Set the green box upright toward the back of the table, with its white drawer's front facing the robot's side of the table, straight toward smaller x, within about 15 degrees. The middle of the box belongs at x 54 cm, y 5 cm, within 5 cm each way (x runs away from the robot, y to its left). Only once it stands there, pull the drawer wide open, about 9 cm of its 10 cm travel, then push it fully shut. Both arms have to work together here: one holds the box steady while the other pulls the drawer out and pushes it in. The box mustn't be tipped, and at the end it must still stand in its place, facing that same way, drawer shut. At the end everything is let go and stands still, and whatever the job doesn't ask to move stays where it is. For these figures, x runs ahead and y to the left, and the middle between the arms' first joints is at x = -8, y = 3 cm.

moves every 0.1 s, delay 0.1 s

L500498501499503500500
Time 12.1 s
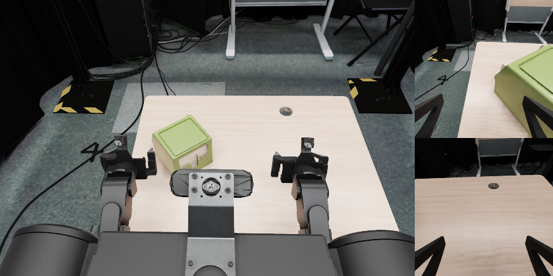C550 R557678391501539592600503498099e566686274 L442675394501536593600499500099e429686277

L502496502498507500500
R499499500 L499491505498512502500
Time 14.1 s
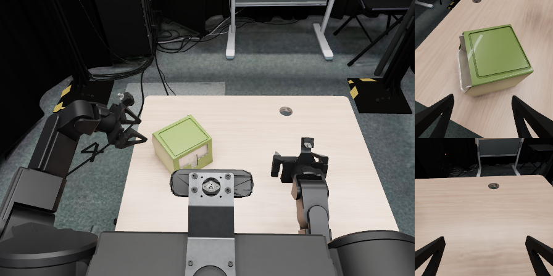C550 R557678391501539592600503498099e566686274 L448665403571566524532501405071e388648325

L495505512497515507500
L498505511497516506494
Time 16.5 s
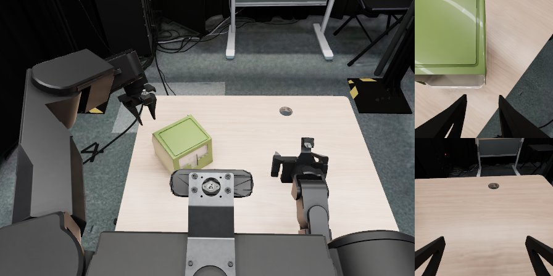C550 R557678391501539592600503498099e566686274 L449670417523591466416501445039e425589368

L502499501
hold
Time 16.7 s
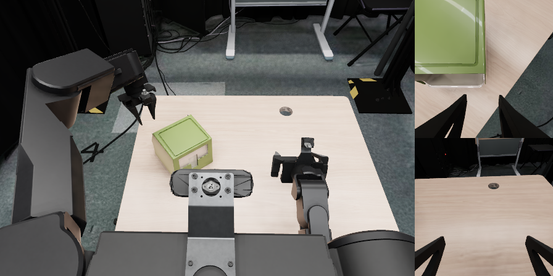C550 R557678391501539592600503498099e566686274 L449670417522591466416500446039e425589368

hold
hold
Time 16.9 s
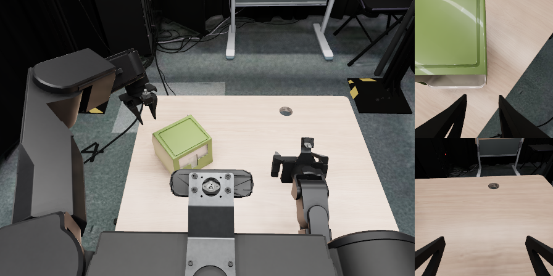C550 R557678391501539592600503498099e566686274 L449670417522591466416500446039e426589368

hold
L499507498
L499514496
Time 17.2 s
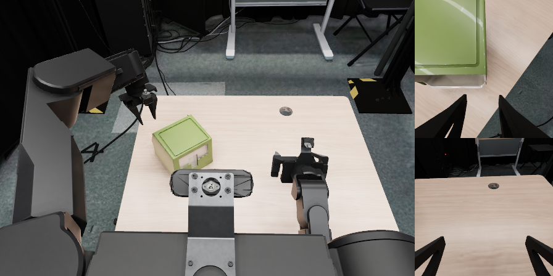C550 R557678391501539592600503498099e566686274 L449670417522592466416500446039e426589368

L502526491
L503536488
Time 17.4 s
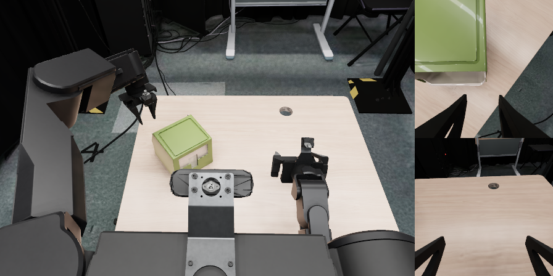C550 R557678391501539592600503498099e566686274 L448671418520593469416500446039e426590368

L504531487497500497500
L505525490497500497500
